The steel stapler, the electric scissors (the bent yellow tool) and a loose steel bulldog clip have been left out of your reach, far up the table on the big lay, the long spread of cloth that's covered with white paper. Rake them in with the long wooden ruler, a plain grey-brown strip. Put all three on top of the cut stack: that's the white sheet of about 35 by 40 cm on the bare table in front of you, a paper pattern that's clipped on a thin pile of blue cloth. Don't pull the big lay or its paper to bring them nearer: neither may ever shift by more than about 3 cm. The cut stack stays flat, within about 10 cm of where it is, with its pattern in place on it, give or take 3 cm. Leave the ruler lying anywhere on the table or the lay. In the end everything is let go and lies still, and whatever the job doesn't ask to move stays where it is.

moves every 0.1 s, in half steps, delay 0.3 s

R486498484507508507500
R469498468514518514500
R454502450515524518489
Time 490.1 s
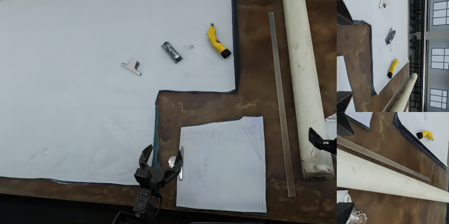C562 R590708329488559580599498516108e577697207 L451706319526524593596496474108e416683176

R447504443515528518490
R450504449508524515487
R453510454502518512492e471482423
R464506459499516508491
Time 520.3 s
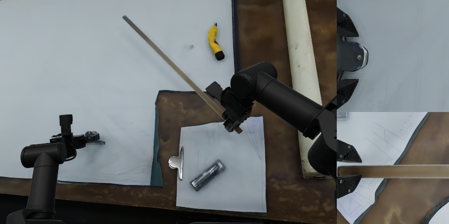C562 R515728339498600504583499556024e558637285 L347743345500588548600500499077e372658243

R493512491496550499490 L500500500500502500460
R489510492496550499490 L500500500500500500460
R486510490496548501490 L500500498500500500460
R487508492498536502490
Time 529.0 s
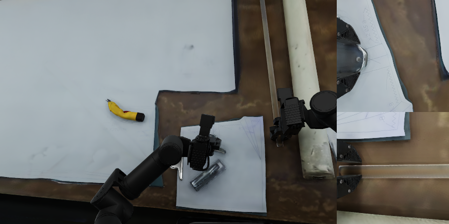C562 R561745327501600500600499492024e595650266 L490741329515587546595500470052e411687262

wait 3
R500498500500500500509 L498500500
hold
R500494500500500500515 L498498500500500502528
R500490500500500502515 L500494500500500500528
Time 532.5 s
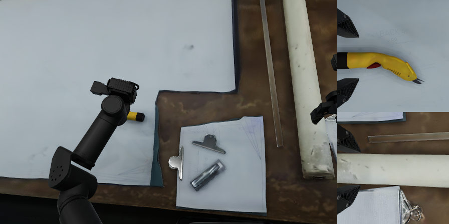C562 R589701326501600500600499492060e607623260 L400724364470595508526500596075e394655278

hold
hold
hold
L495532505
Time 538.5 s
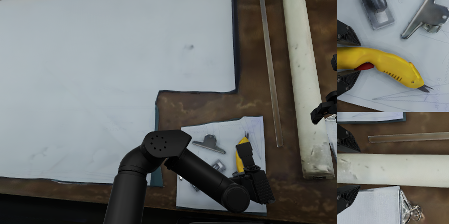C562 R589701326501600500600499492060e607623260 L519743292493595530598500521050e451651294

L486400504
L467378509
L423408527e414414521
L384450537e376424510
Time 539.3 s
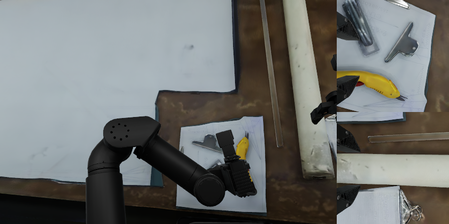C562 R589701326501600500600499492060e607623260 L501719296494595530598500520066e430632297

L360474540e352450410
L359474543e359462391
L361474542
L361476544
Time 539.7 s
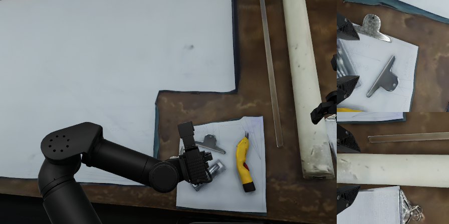C562 R589701326501600500600499492060e607623260 L473715304494595530598500520066e399624286

L392480536
L421484530
L462490516
L485496508
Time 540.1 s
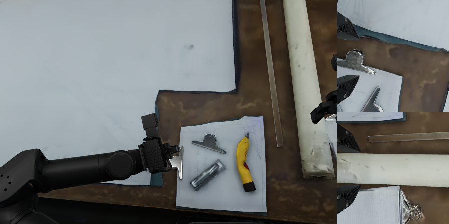C562 R589701326501600500600499492060e607623260 L446711311493595529598501519066e376620265

hold
hold
hold
hold
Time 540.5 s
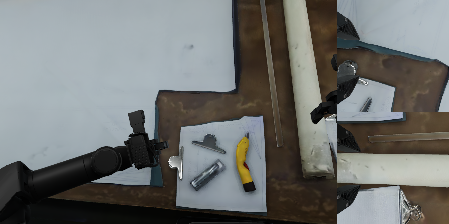C562 R589701326501600500600499492060e607623260 L438709314493595530598501520066e371622257

hold
hold
hold
hold
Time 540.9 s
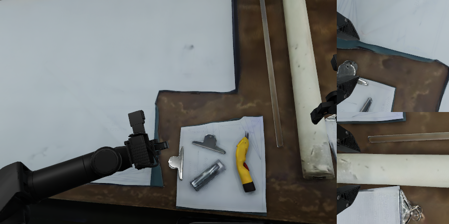C562 R589701326501600500600499492060e607623260 L438709314493595530598500520066e371622257

hold
hold
hold
hold
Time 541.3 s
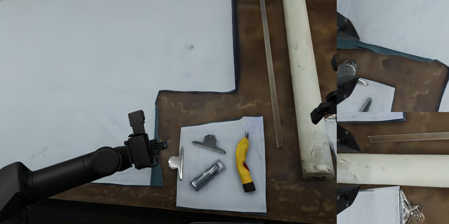C562 R589701326501600500600499492060e607623260 L438709314493595530598500520066e371622257

done
